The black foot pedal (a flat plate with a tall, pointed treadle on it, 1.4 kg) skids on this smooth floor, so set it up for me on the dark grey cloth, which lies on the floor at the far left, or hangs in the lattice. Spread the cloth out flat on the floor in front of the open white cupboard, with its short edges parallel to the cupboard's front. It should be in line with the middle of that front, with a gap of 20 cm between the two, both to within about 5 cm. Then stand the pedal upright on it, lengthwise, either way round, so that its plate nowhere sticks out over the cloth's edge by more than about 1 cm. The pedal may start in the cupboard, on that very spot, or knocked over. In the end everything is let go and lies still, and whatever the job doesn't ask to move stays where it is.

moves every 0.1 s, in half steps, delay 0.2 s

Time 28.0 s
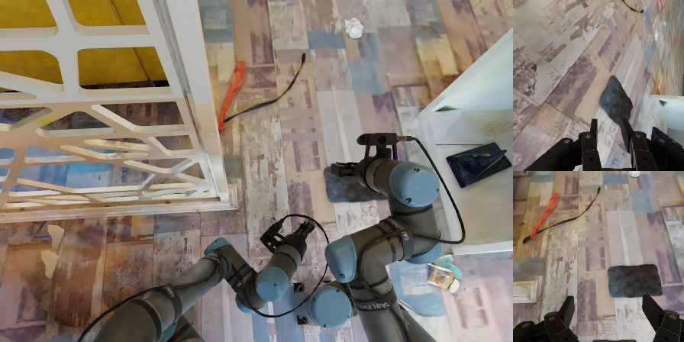C571 R578697323499589545600499505087 L556753293543565563545424547034

R503498504
R511492516498506500500
R524484536494514501500
R540478555490524502500
R558476572488530502500
R577478588486538503500
R599484604485542505500
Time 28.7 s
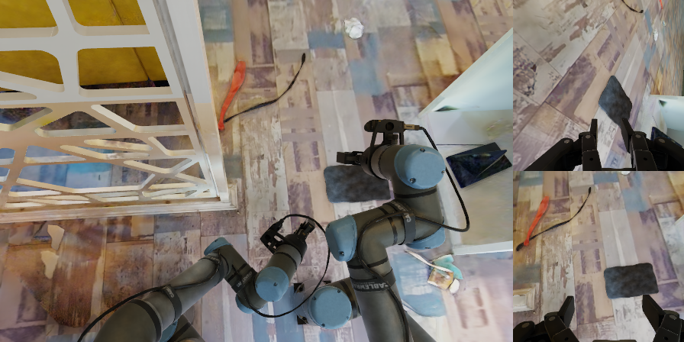C571 R583694330502591542600500495087 L556753293543565563545424547034

R623496613485548505500
R653512617483550508500
R679532614483554508500
R708552606482554510500
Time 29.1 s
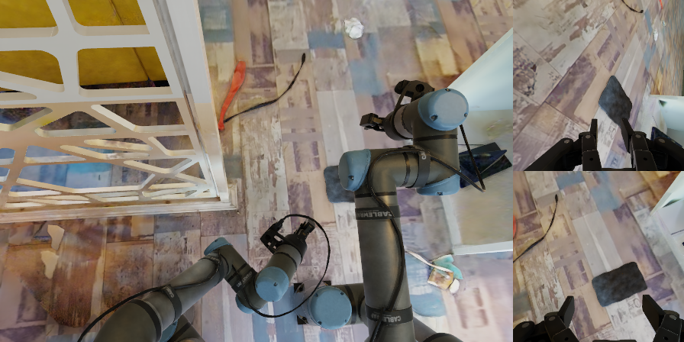C571 R603692349510594531595501468087 L556753293543565563545424547034

R729572590482556510500
R747590567482556512500
R755610539484556511500
R758624512486554513500
